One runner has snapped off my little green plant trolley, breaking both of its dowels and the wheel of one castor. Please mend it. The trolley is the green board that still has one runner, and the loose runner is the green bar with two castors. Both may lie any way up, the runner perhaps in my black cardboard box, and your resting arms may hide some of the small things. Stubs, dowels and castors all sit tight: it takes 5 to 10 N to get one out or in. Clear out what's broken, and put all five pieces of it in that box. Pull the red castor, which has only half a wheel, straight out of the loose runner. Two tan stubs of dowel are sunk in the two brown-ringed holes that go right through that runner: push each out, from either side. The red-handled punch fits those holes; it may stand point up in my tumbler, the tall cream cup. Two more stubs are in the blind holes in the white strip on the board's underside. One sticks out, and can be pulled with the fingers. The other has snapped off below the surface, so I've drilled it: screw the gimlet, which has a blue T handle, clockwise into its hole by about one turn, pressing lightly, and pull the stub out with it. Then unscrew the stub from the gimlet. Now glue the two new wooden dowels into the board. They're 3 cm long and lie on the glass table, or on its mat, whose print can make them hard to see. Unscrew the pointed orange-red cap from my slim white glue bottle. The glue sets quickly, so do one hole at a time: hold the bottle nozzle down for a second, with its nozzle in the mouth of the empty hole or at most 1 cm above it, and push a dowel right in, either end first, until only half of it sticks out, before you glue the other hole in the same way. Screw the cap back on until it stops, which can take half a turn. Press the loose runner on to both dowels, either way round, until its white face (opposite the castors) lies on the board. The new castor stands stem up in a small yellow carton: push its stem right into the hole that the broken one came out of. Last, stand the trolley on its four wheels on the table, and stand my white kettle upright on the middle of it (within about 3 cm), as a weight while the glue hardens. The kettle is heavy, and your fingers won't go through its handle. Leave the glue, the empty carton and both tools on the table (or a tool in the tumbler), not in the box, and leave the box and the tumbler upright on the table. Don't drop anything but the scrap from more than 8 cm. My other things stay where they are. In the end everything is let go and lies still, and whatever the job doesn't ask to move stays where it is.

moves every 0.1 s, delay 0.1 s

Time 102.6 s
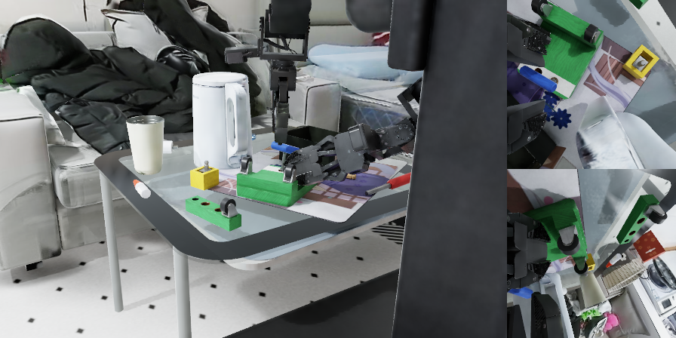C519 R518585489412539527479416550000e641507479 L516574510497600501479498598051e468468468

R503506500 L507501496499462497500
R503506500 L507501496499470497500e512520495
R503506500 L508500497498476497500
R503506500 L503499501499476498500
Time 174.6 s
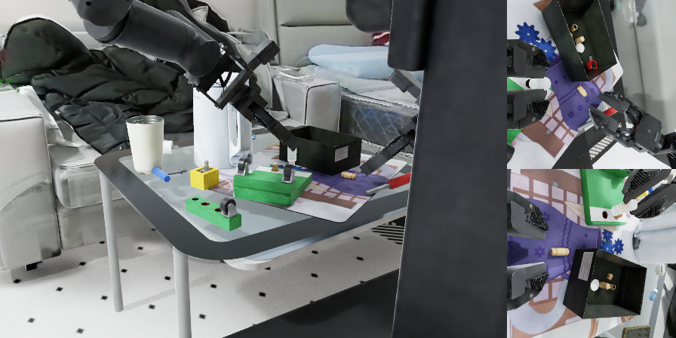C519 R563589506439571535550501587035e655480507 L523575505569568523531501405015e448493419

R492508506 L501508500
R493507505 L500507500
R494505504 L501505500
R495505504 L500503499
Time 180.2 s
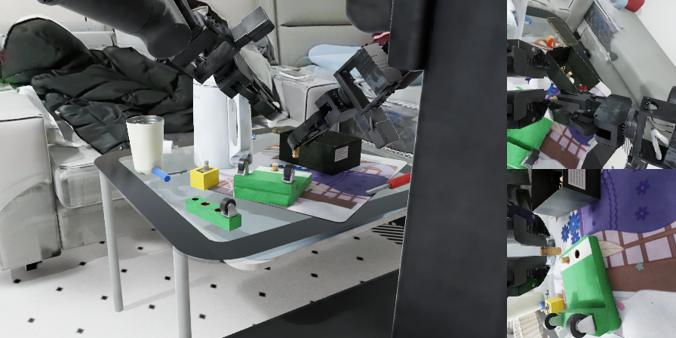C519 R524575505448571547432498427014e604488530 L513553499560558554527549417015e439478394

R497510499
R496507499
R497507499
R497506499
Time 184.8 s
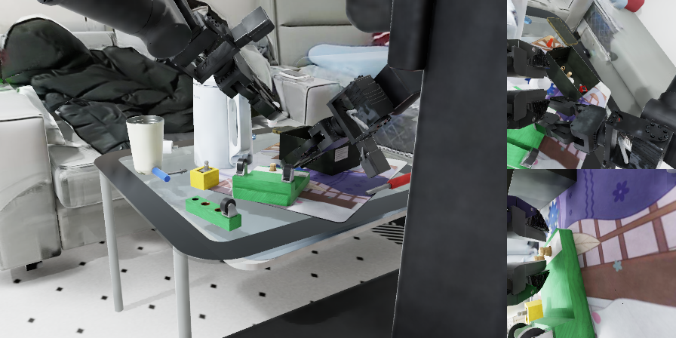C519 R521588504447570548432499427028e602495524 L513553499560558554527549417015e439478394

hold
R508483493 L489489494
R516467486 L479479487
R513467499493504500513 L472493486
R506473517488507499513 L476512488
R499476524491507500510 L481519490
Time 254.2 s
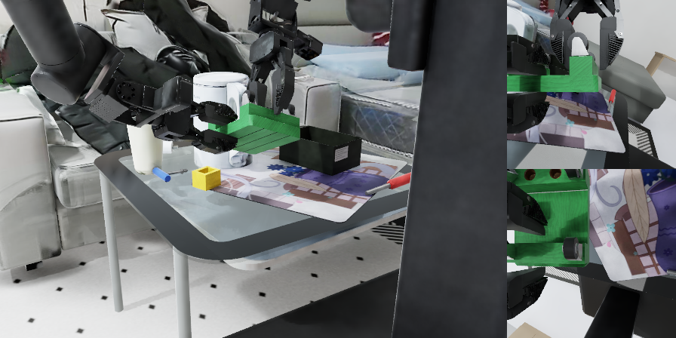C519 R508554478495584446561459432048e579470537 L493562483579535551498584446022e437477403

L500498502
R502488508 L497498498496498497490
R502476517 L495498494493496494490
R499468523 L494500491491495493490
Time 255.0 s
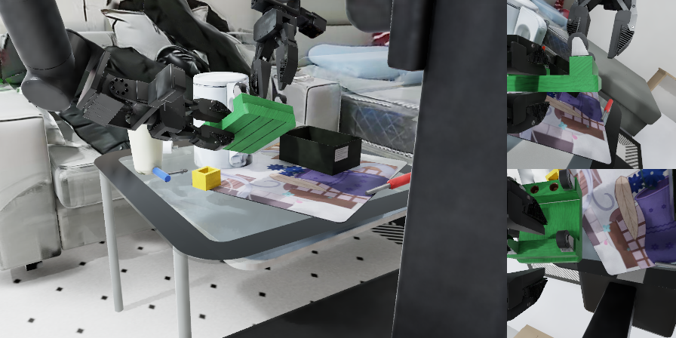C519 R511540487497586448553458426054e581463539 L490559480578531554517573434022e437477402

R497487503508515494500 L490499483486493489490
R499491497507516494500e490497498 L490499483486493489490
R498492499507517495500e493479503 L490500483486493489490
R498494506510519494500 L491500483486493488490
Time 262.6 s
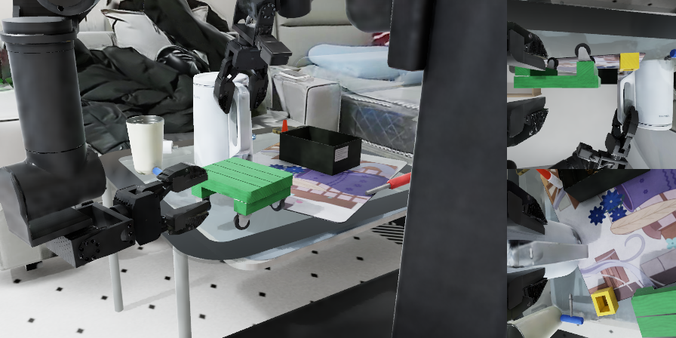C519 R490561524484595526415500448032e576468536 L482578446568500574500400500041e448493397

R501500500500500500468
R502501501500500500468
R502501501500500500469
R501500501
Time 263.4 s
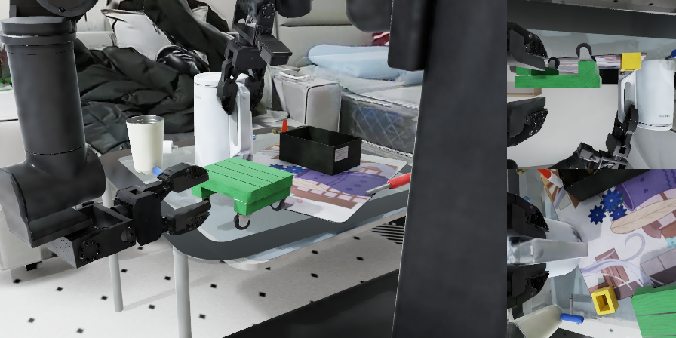C519 R490561524483595526415499448032e576468536 L482578446567500574500400500041e448493395

R501487500 L508490487
R500474500 L516480474
R496463501 L519475468
R491458502501500503471 L520475468
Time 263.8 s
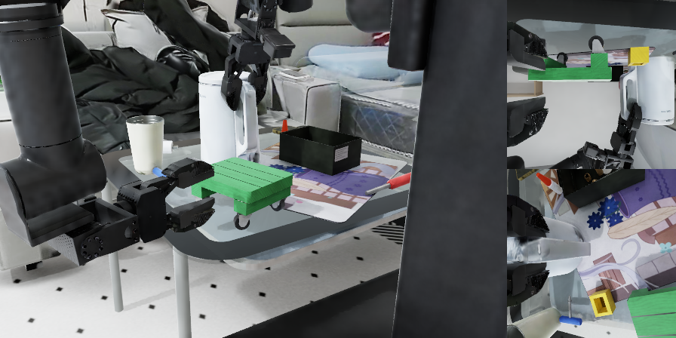C519 R493555524486596525414502448029e577465538 L487572438567501574501400500041e446487389

R490456502501499503471 L512484481
R491457501501499502471 L504495493
R493457494501495502490
R495457489500491502490e505486504
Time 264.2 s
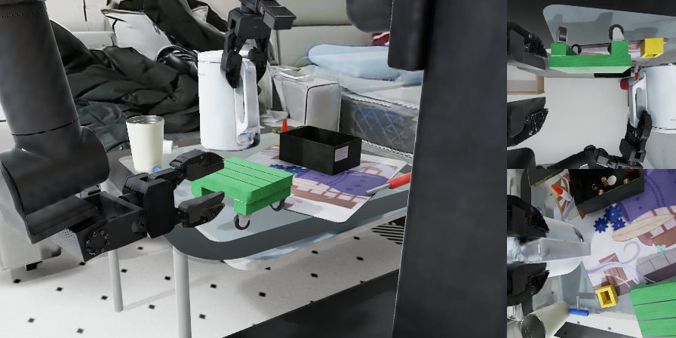C519 R493543523486596525415502447029e579460539 L490568433567501574500400501041e444482384

R495471492500493502490e504493502
R497480487500490502490
R503483478500484500490
R504484470499481500490
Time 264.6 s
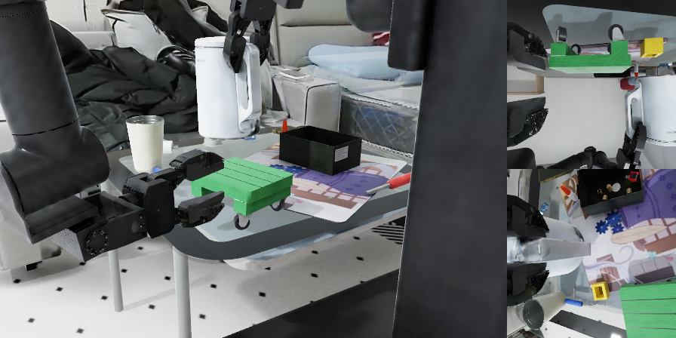C519 R496535516484596521426502433029e581456541 L490568433567500574500400500041e444482384

R503488471499481501490
R504491473499481501490
R506493472499480501490
R506493472500481501490
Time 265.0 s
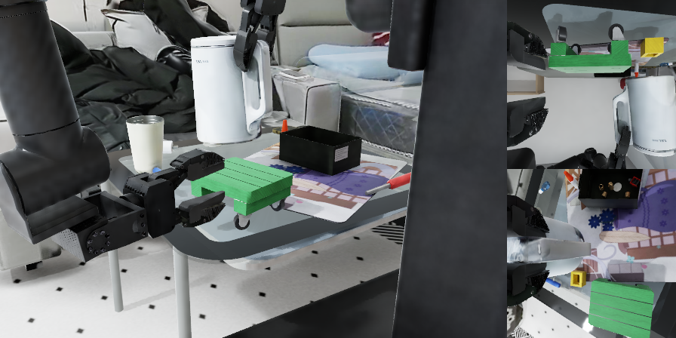C519 R499533505481597514444501417029e581454541 L490568433567500574500400500041e444482384

R506493472500481501490e498500499
R505493471500480502490e497501499
R504493468499480503490
R504493468499480503490
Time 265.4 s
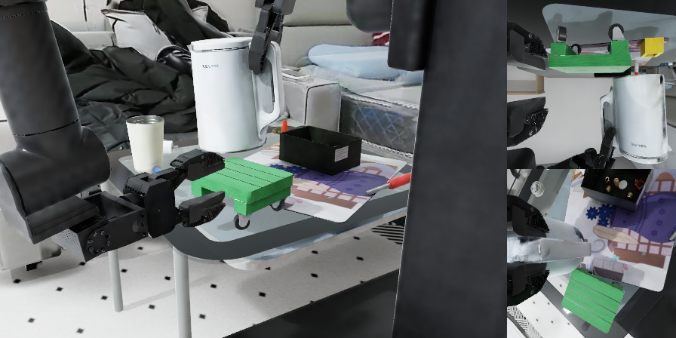C519 R505533493478597507471500404029e581453541 L490568433567500574500400500041e444482384

R505493469500480503490
R505493470500481503490
R506494469500481503490
R506494469500480504490
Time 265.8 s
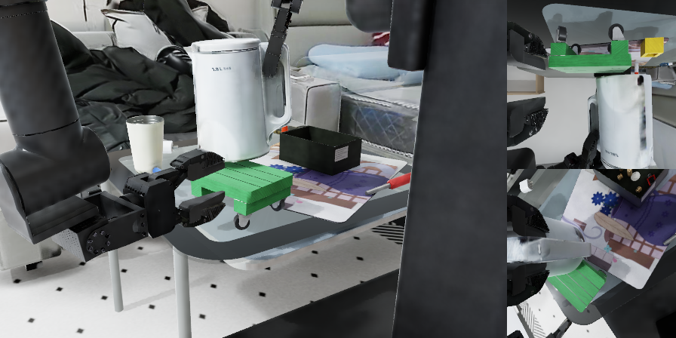C519 R509533483475597500494499400029e579453541 L490568433567500574500400500041e444482384

R506494470500481504490
R502494480500488503490e493505497
R500495483500490503490e494506497
R499496483501490504490
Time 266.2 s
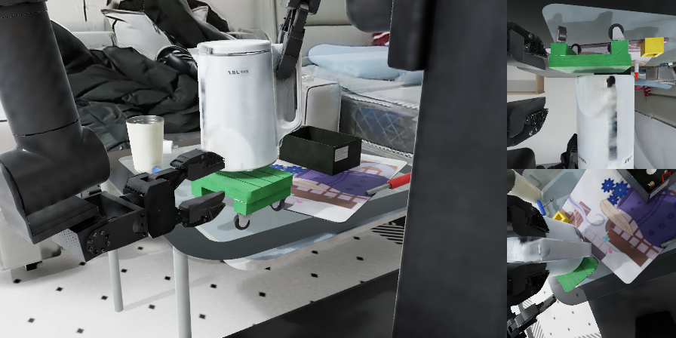C519 R512533473473596495517500402029e576454539 L490568433567500574500400500041e444482384

R502496480500489503490
R501496484499491503490
R498500491499495503490
R496502495
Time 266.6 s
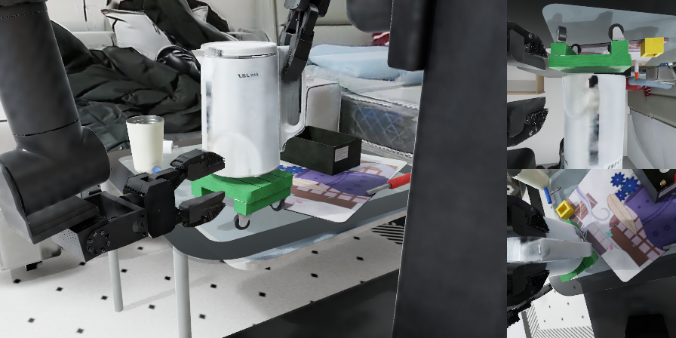C519 R514534468472596491528500404029e574456539 L490568433567500574500400500041e444482384

R497503496
R498504496500499501490 Le502501495
R497504496 Le502501495
R496503496 L498500499
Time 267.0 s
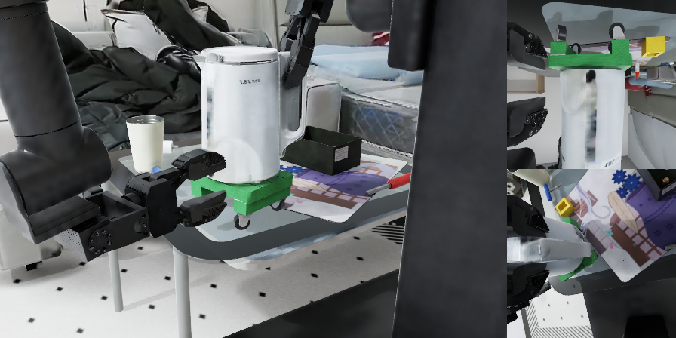C519 R515536467472596491529500404029e575458538 L490568434567500574500400500041e444483384

R496501497
R496498497
R495496498
R495496498
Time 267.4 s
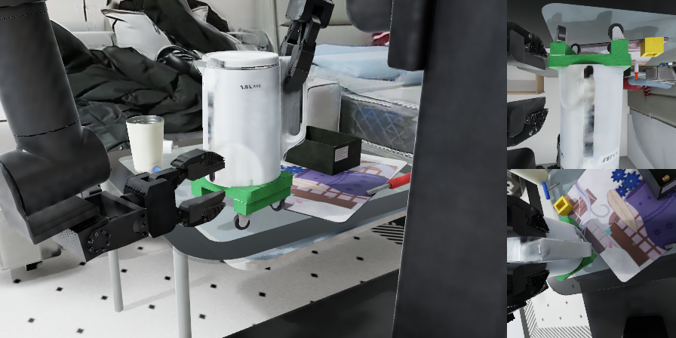C519 R515538467472596491529500404029e574459538 L490568433567500574500400500041e444482383

R495496498
R495496498
R495496499
R497497499
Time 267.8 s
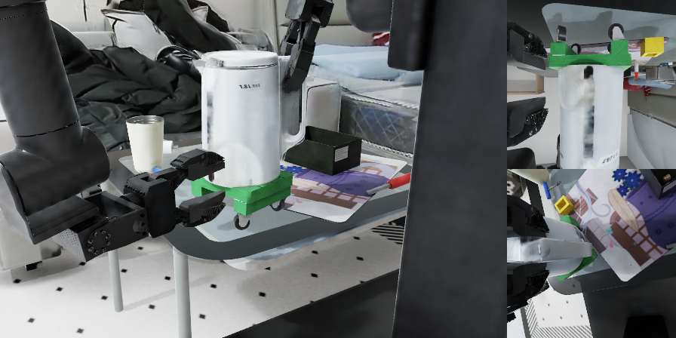C519 R514537467471595491530500404029e574459538 L490568433567500574500400500041e445482383

R498498500
hold
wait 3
R500502500500499500490
R500504500
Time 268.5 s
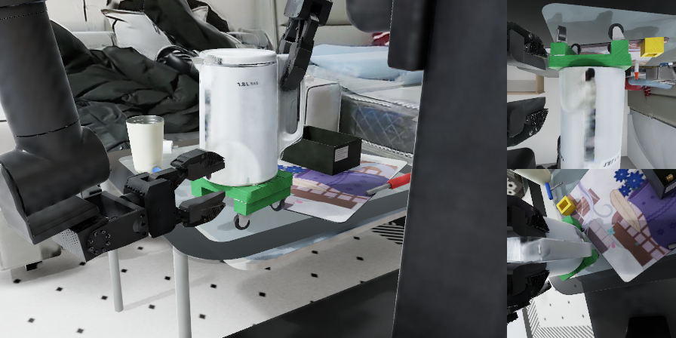C519 R513537467471595491530500405029e574459538 L490568433567500574500400500041e445482383

R501505500
R502506499
R502507499
R502507499
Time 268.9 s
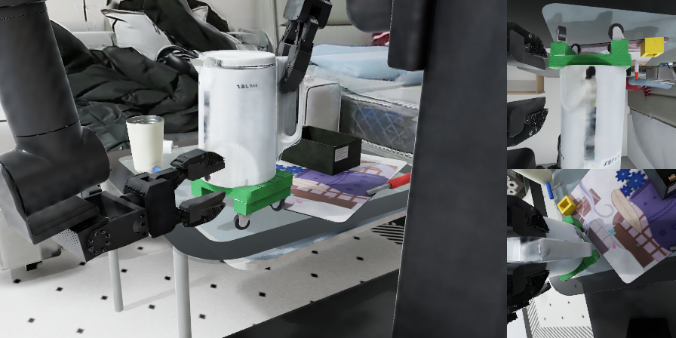C519 R513538467470595491530500405029e574459538 L490568433567500574500400500041e445482383

R502507500
R502507499
R503508499
R500500500500500500490
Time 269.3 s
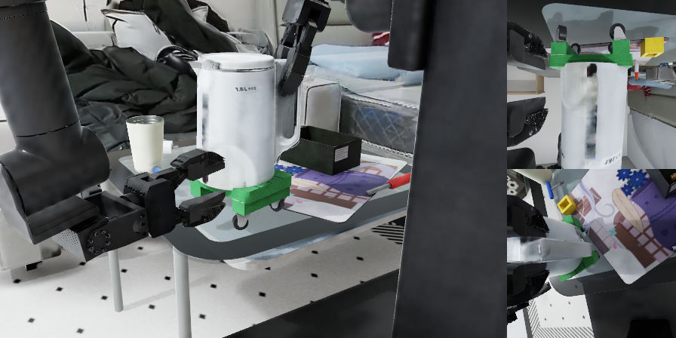C519 R512539466469595491530501405029e574460538 L490568433567500574500400500041e445482383

R500500500
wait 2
R501502500
R501503500
R501504500
R501504500
R501505501
R501506501
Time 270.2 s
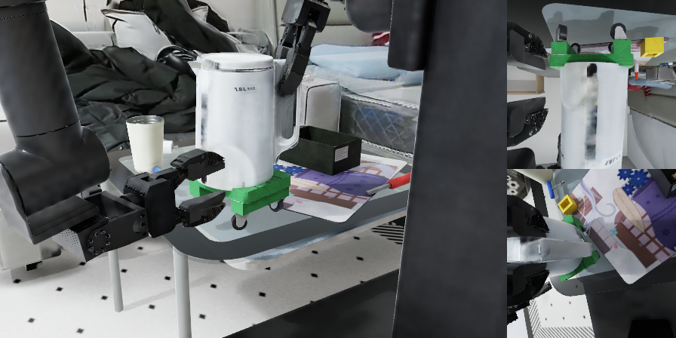C519 R512539466469595491530500405029e574460538 L490568433567500574500400500041e445482383

R502506501
R502506501
R502506501
R503506501
R503506502
R503506502
R503506502
R503506502
R503506502500500499530
R503506502500500499530
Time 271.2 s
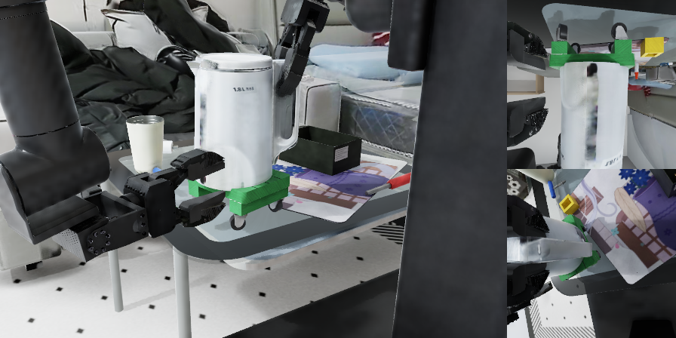C519 R511539466468594490531501405030e574461538 L490568433567500574500400500041e445482383

R505506501500501498527
R506505500500500498512
R503503501
R501501501
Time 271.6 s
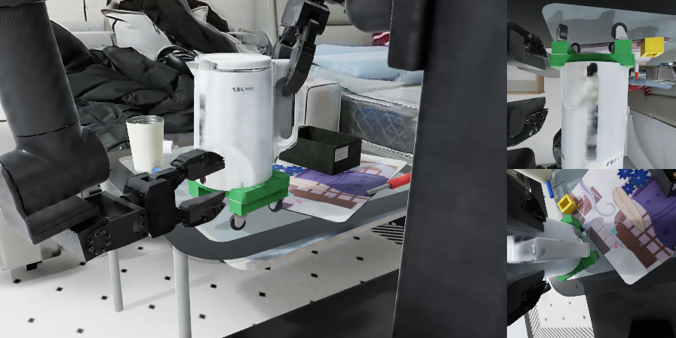C519 R512540466469595490531500405057e574461538 L490568433567500574500400500041e445482383

R501501500
hold
R505487501
R509474502
R507466504
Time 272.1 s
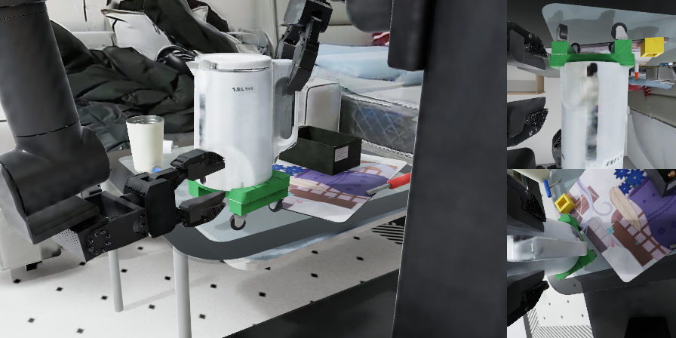C519 R514538466471595490530499405057e575459538 L490568433567500574500400500041e445482383

R508466504
R508465504
R508465503
R507466504e509482504
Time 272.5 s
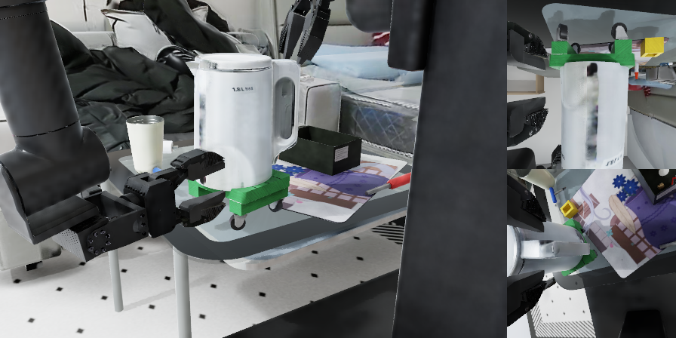C519 R518524468471595490530499405057e578451541 L490568433567500574500400500041e445482383

R507466504e510482503
R503479502
R499492502
hold
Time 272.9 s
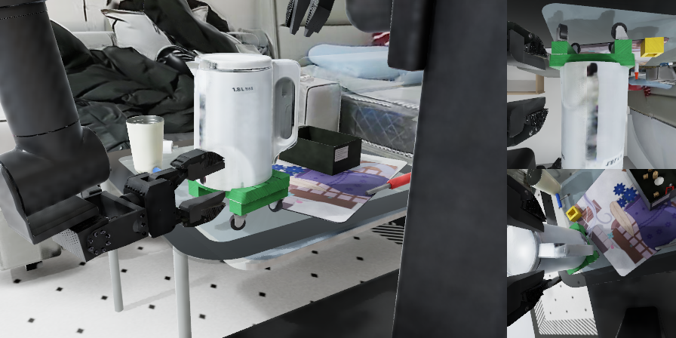C519 R521515469470595490530500405057e581445542 L490568433567500574500400500041e445482383

hold
hold
hold
hold
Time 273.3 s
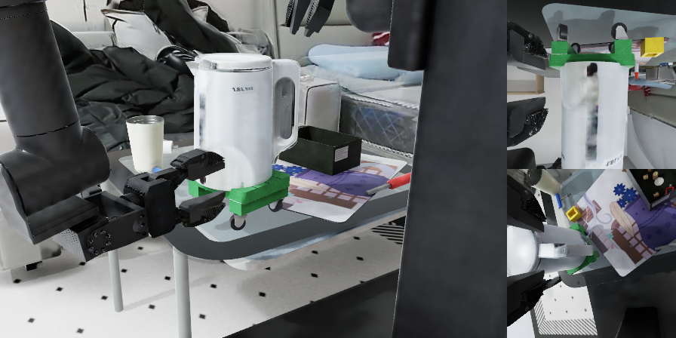C519 R521515469470595490530500405057e581445542 L490568433567500574500400500041e445482383

hold
hold
hold
hold
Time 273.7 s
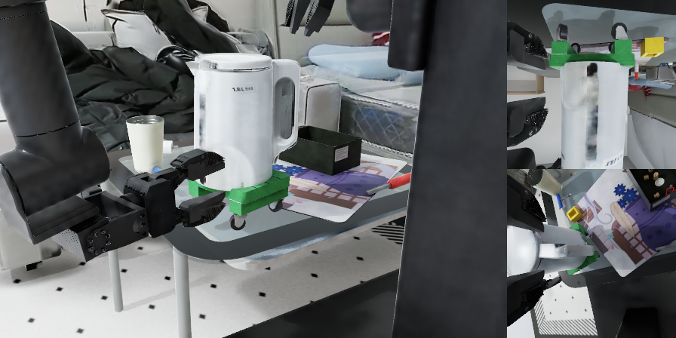C519 R521514469470595490531500405057e581445542 L490568433567500574500400500041e445482383

hold
hold
hold
hold
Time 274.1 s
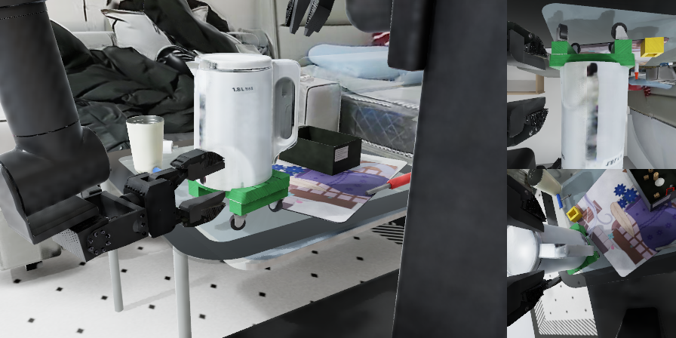C519 R521514469469595490531500405057e581445542 L490568433567500574500400500041e445482383

done
